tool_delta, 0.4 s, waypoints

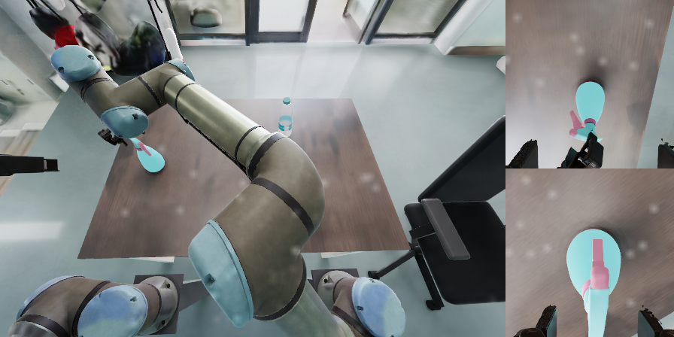R -410 535 414, -21 97 16, -60 0 -80, 63. L -423 328 180, 0 88 48, -100 1 -3, 87. Camera 754, 2 88 48, 100 -2 0

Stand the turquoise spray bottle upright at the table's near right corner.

R501502519500500500499 L500500500
